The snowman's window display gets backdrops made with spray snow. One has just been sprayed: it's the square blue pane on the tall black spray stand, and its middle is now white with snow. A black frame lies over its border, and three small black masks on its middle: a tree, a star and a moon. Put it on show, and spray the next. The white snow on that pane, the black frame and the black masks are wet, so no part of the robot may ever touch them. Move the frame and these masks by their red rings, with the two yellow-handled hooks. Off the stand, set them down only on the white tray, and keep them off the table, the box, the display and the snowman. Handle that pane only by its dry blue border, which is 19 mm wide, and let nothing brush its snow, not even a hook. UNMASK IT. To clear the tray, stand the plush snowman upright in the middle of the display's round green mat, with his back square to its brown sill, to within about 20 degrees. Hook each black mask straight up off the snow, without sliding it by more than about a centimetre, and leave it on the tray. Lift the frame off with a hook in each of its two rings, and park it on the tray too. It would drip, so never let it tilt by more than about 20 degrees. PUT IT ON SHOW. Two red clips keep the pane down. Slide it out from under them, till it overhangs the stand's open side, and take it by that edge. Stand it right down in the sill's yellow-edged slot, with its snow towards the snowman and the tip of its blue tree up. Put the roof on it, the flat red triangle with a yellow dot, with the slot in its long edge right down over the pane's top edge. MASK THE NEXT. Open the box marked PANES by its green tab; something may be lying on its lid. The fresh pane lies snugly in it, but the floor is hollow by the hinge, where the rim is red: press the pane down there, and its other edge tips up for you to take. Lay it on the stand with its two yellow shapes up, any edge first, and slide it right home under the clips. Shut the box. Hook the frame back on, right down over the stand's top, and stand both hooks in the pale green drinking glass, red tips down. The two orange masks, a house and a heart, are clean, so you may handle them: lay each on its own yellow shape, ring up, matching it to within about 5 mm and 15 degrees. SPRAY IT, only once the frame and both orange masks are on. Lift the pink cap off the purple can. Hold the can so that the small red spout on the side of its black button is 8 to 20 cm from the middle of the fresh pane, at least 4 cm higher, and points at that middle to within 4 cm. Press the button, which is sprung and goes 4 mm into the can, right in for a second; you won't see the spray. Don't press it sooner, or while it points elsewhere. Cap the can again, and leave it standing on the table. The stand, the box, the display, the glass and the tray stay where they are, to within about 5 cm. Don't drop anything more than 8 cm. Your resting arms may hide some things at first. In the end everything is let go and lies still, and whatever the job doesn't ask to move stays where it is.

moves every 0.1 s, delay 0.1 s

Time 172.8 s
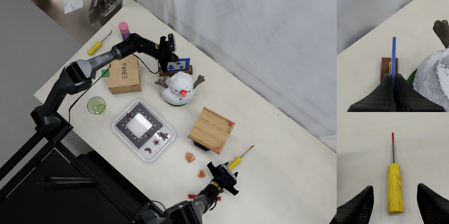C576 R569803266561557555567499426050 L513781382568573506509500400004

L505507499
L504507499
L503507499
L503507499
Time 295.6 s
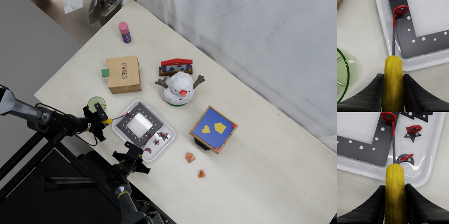C576 R468797278520591537590498457022 L434797314533591524553503415022

R499491511 L513490499
R500491510 L512490499
R499492508 L510492499
R498494506 L507494499
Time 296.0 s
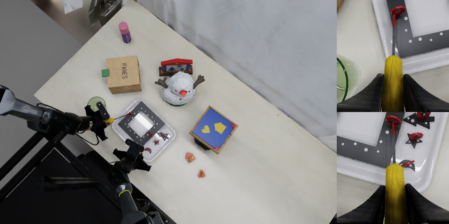C576 R468796280519591537590499457022 L436796314534591523552502415022

R497495505 L505495499
R497495504 L505495498
R497495504 L505495498
R498496503 L505495498
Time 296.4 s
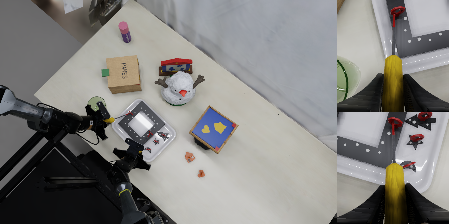C576 R467795281518591538590500457022 L436795314534591523552502415022

R499498502 L505496498
L503498499
hold
hold
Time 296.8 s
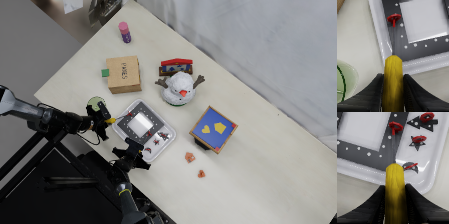C576 R467795282518591538590500457022 L438795314535591522552501415022

hold
R502500500500501499490 L501501501
R503500500 L502501502
R504500501 L503501502
R504500502 L504500501
R504499503 L505499501
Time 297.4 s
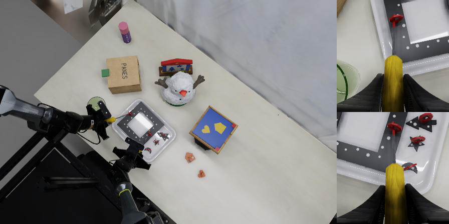C576 R468795282518591538590500456022 L438795315535591523552502415022

R503499503 L505499501
R502500502 L504499500
L503500499
L502500499
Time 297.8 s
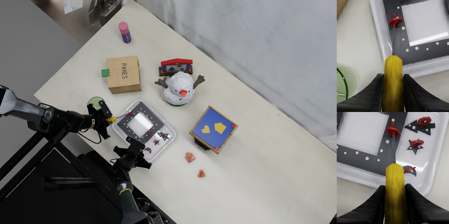C576 R469794283519590538590500456022 L439794315535591523552501415022

L502500499
L502500499
L502500499
hold
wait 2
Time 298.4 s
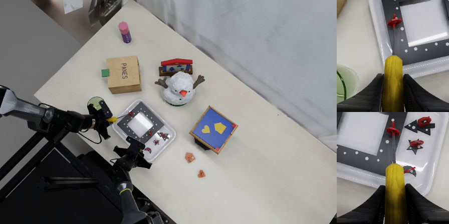C576 R469794283519591538590500456022 L439794315535591522552501415022

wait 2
R500495500 L500495500
R500490500 L500490500
R500482500 L499482500
R500475499 L497476501
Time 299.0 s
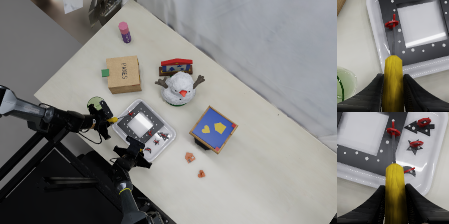C576 R469793283519591537590498457022 L440792315535591522552500414022

R503468497 L500470500502501499490
R506465496 L503467498
R515464493503501500490 L511466494502501497490
R523464489504501499490 L517466489502501496490
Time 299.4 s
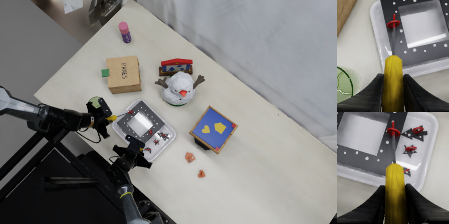C576 R470784282520591537590499456022 L441784315536590523552501414022

R529463487505501498490 L523465487503501495490
R531463486506501498490 L526466487504501494490
R532463486506501498490 L527467487504501494490
R532463486506501498490 L527468488505500494490
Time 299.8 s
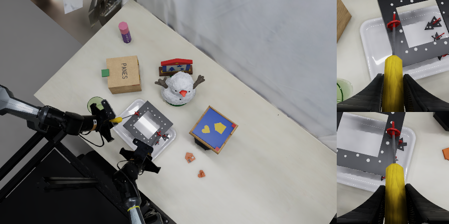C576 R481772277523588541589498454022 L451771309543587524550499413022

R532465486506500497490 L527469489505500495490
R532466487506500497490 L528469490505500495490
R534470488506500497490 L530473491504500495490
R536472490506500498490 L531476493504500495490
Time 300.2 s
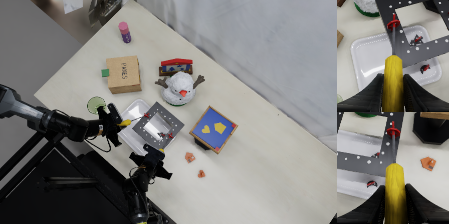C576 R491763274526585545588498453022 L460763305548584526549499413022

R524481494504500499490 L520485497503500497490
R524484497504499499490 L522488499503499498490
R530485498505500499490 L528488500504499498490
R523487500506499498490 L522490502504499498490
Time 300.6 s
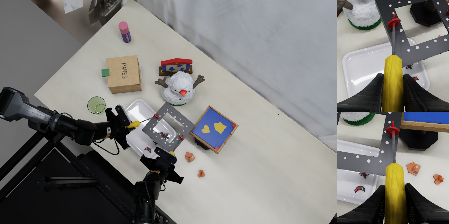C576 R502758271528585545587497452022 L470758302552581527548498413022

R526488502506499498490 L525492503504500498490
R532489504507500498490 L530494505503500498490
R528489505506499498490 L525495505503500499490
R530491506505499498490 L528495505503500498490
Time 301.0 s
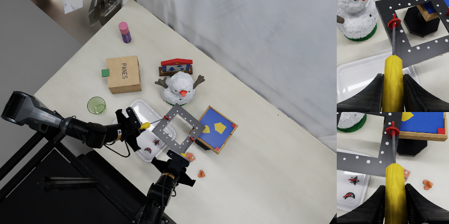C576 R511756269529583547587498451022 L480757301553580529548500412022

R536494507505500498490 L533495504502500498490
R530494507505500497490 L527495504
R533493507505500497490 L529496503502500498490
R538493507506500497490 L533496502502500498490
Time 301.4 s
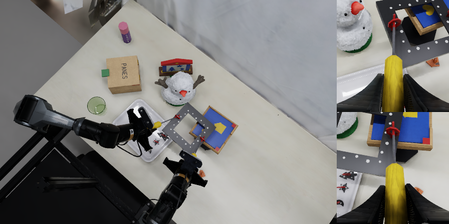C576 R522756269529583548587498451022 L491756302555578529547500412022

R532493507505500497490 L527496502
R532492508505500497490 L526496503501500498490
R532492507505501497490 L526495502
R533492506505501497490 L527494501501500498490
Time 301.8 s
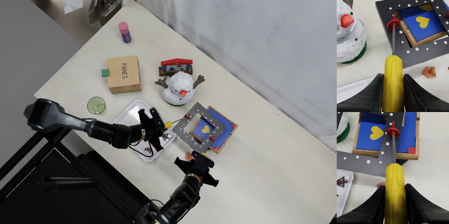C576 R532757270529582549587498451022 L501757302556577530547500412022

R523492506505500497490 L517495501
R519492506505500497490 L513495501
R518493506505501497490 L512494501501500499490
R518493506504501497490 L512494501
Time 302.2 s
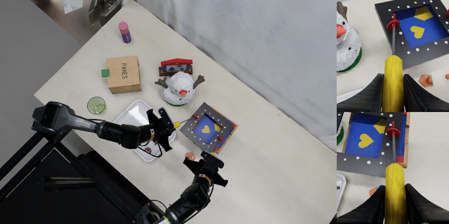C576 R539757270529581550587499451022 L508757302557576530547500412022

R517493506504501497490 L510494501501501498490
R515492505504501497490 L508495500
R514492505504501497490 L508494500
R513492505504501497490 L508494500
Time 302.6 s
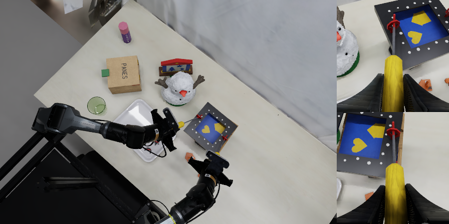C576 R543757270530581551587499451022 L512757302558576531546501411022

R513493505504501497490 L508493501
R511493505504501497490 L506494501
R508493505503501498490 L503494500
R506492505503501498490 L500494500
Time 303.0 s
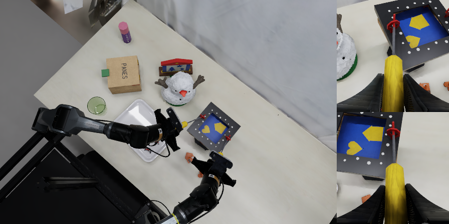C576 R546757270530580551587499451022 L514757302558576531546501411022

R504492505503501498490 L499494500
R503494504503501498490 L499494500
R503494504503501498490 L499494500
R503494504503501498490 L499494500
R503495504503501498490 L499495500
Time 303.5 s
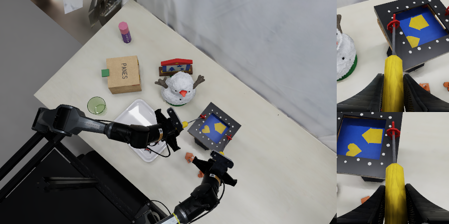C576 R546756271531580552587498451022 L515757302558576530546501411022

R502496503 L499496501
R501497501 L499496501
R501498500 L499497501
L499498500
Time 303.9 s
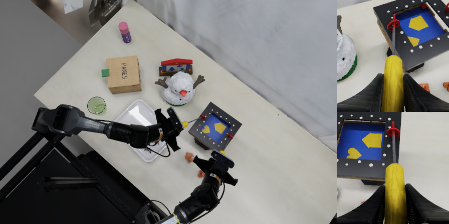C576 R547755272532578553586499450022 L515756302558575530546500411022

hold
hold
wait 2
R498505501 L500506502
R498510502 L500511502
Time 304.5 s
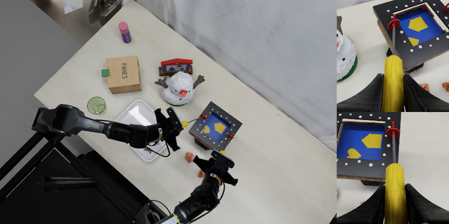C576 R547755272533578553586498450022 L514756302559575530546500411022

R498515501499500501490 L500516502
R498517500 L501518500
R499515500 L502514500
R500515500498500502490 L502512500499500500490
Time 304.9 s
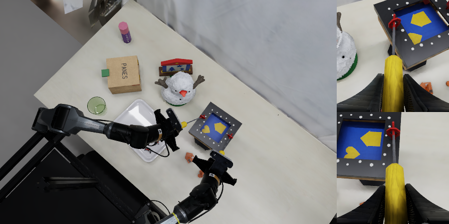C576 R547758272533578553586498450022 L514760302558576531546501411022

R500514501498500502490 L502510500
R500515501497500503490 L502510500499500501490
R499516500497500503490 L502512500
R499517500497500503490 L503513500
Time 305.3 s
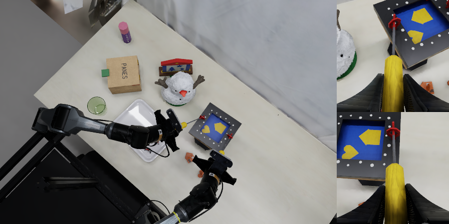C576 R547760272533578553586498450022 L514762302558576531546501411022

R499517499497500502490 L503514500498500502490
R499514499497500502490 L503513500
R499511499498500502490 L502511500
R499509499498500502490 L502508499
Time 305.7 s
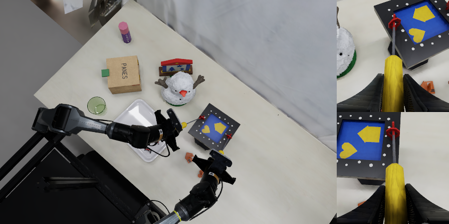C576 R547762273533579552586498449022 L514763303557577530546501411022

R499509498498500502490 L502508499
R499509498498500502490 L502507499
R499509498498500502490 L502507499
R499508499 L502507499
R498506499 L502505499
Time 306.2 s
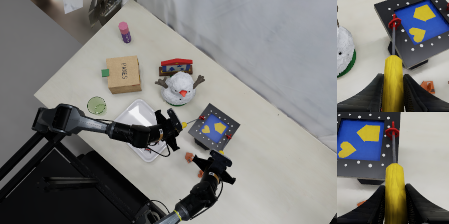C576 R547763272532579552586498449022 L514764303557577530546500411022

R499503499 L501503499
R499502499 L500502499
hold
hold
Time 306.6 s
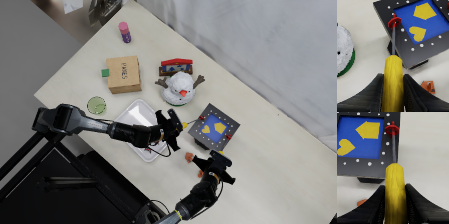C576 R547764272532580551586498449022 L515765303556577529546500411022

hold
hold
R499501497 L497502497
R498503494 L494504495
R496504493 L492504495
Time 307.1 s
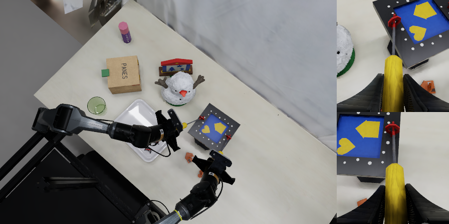C576 R547765272531580551586498450022 L514766303556577529546500411022

R495503491 L491503494
R493503488 L488502494
R492502486 L487500494
R490497484 L484494493
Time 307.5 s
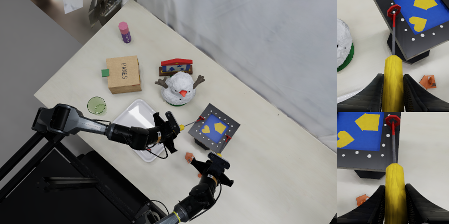C576 R545767269531581550586498450022 L511769301555578529546501411022

R488492482 L482490491
R489492487 L487490492
R490480490 L490478494
R491467491 L491466495
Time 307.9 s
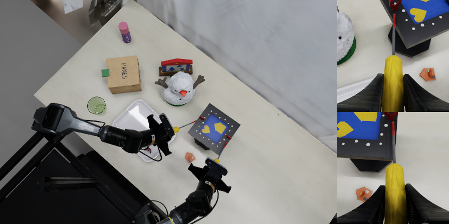C576 R543766264531581550586498449022 L506767298556578529546501411022

R493471494 L492470497
R497479496 L494478498
R498489498 L497488498
R499492499 L498493499
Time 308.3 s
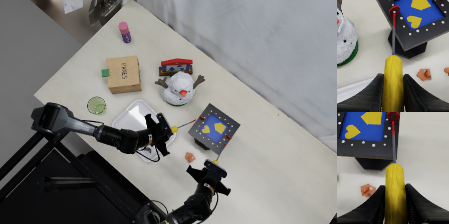C576 R541760263530581550587499450022 L505760298556577530546501411022

R500491499 L498493498
R500491499 L498494498
R500492500 L499495498
R500495500 L499495499
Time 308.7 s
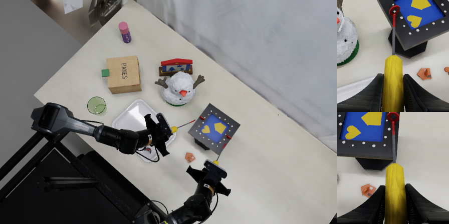C576 R541759263531580551587498450022 L505760298556577530546501411022

R500498500 L500496500
hold
hold
hold
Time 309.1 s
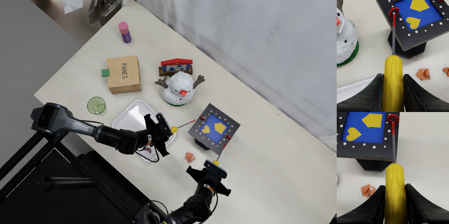C576 R541758263531580551587498450022 L504759297556577530546500411022

hold
L488499510504506504490
L477497519507512507490
L479499517506511507490
L477500520507513507490
L473501521507515508490
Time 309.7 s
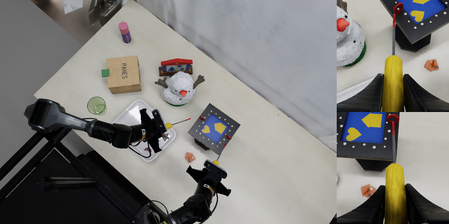C576 R541758263531580551586498450022 L498756301555579528536508407022

L478503516506513507490
R488500510501500507490 L478502517506513507490
R476499520503501513490 L475503518507514507490
R473500522503502515490 L476504516507513507490
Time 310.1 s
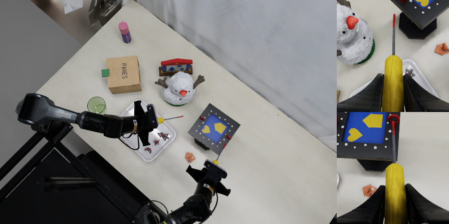C576 R540757264529580552586501449022 L490755307552581525521517404022

R470502525503502517490 L474503518507514507490
R469503527502503519490 L471504519507515507490
R472504525502502517490 L473504518506514506490
R471504526501503518490 L472504517507514506490
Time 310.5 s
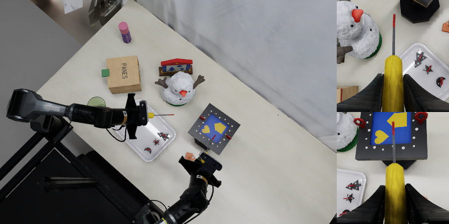C576 R530756273515582554582520447022 L479755313550584523500526403022

R468504528501503519490 L470505518507515506490
R470504527501503518490 L472505516506514506490
R469504527501504519490 L471506517507514506490
R467504529500504519490 L469506517507514506490
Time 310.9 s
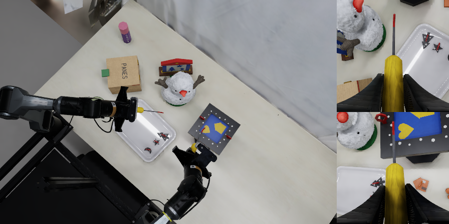C576 R522755280504583555576533444022 L471754318548585521485532406022

R469504527499504518490 L470507516507513506490
R467505527498504519490 L469507516507514506490
R465505528498504519490 L466508516508514507490
R467505526498504518490 L468508515507513507490
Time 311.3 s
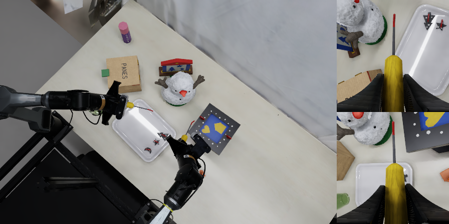C576 R511755289490583555565548440022 L459754323548585521467539414022

R467505527497504518490 L467508514508514507490
R465505528496505518490 L465509514508514507490
R467505526496504517490 L467509513507513507490
R465506526495505518490 L466510513508513507490
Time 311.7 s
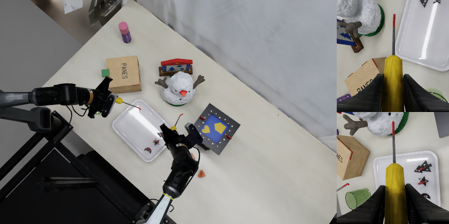C576 R503756297480582554553556436022 L450754328546586521453544423022

R464506527495505518490 L465510513508513507490
R465505525495505517490 L466511512508513507490
R464504525495505517490 L466511511508513508490
R463504526494506517490 L466511510509513508490
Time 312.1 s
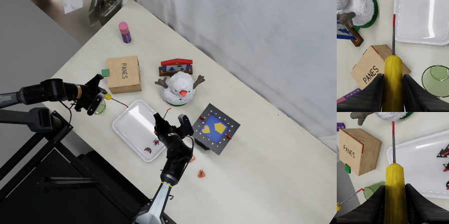C576 R493756305468579552539561431022 L438755332545586523440548436022

R465504526495506516490 L467511509508512507490
R465503526494506517490 L467511508508512507490
R464502528495507517490 L467511507509513508490
R466502527495507516490 L469511506509512508490
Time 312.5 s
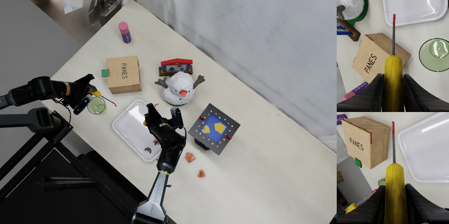C576 R481757314457575549522562424022 L426756335544586527428551454022

R464502527495507516490 L469512506509512508490
R465501526494507515490 L469512506509511508490
R467501525495507514490 L472512505508510508490
R477502518496505510490 L481511502505507506490
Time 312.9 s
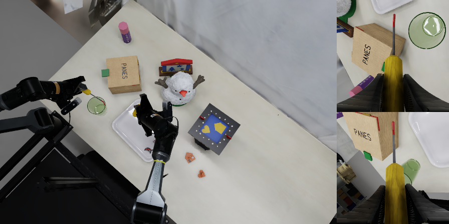C576 R472757321449571548508560420022 L417758338542585531420551468022

R481502515497504509490 L485510501503506505490
R482502514497504508490 L486510500503505505490
R482502514497503508490 L486510500503505505490
R484502512497503507490 L488510500502504504490
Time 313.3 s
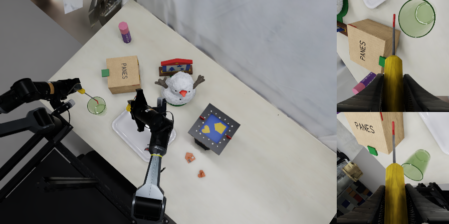C576 R466756325445568548499557418022 L412758338542585533416550478022

R486503511498503506490 L490509500502503504490
R488503509498503505490 L492508499501502504490
R489503509498502505490 L492509499500502504490
R489503509498502505490 L492509500501502504490
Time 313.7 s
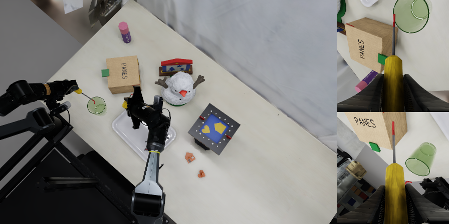C576 R462756328443566548494555417022 L409758338542584535415550484022

R489503508498502504490 L492509501501502504490
R490504506498502504490 L493508500500501503490
R493504505499501503490 L495508500
R495504504 L497508499
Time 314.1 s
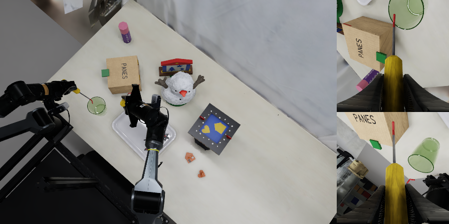C576 R460756329441565548491554416022 L407759339541583537414549487022

R496504504 L498508499498500502490
R497504504 L499508499498500502490
R497504504 L499508499497500502490
R497503503 L499506499
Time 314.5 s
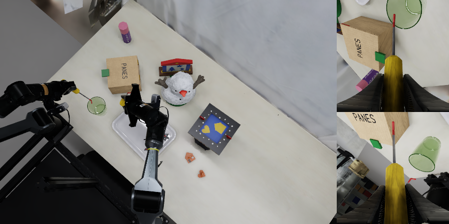C576 R460757330441565548490553416022 L407760339541584537413548487022

R498502501 L500504499
L500503500
L500503500
hold
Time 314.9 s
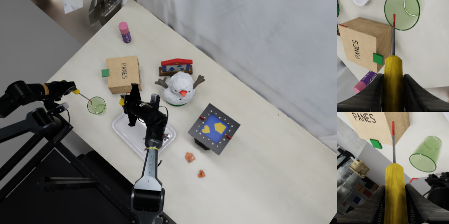C576 R459757330441564548489553416022 L407760339540584536413547487022

hold
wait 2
L502509499
L504519499
L506524499
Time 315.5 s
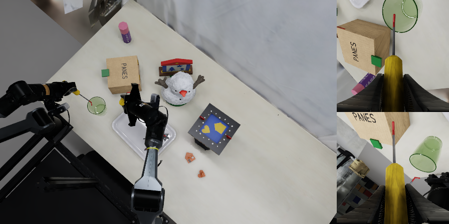C576 R459757330440564548490554416022 L407764337539586533412546486022

L507523501503499500490
L509521501504499500490
L510520501504499500490
L511519500503499501490
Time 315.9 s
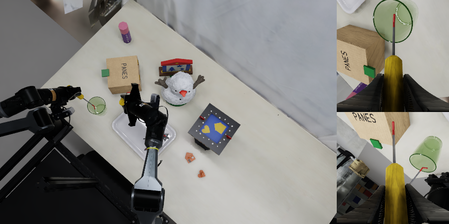C576 R459757330440564548490554416022 L408773336537586535411544487022

L511518499503499501490
L511518499503499500490
L510517500504499500490
L508510501503500499490
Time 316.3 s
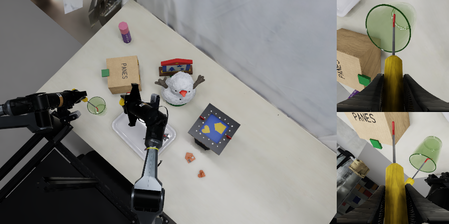C576 R459757330440564548490554416022 L411780335534587536410541487022

L508509501503500499490
L508509500
L508510500502500500490
L506505501
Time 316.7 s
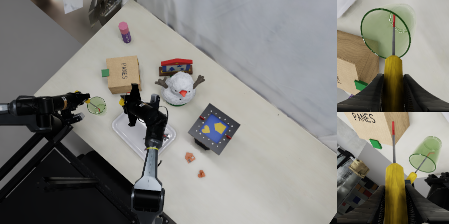C576 R459757330440564548490553416022 L412784335532587538409540487022

L506504501
L506504500
L506506499502501499490
L506506499
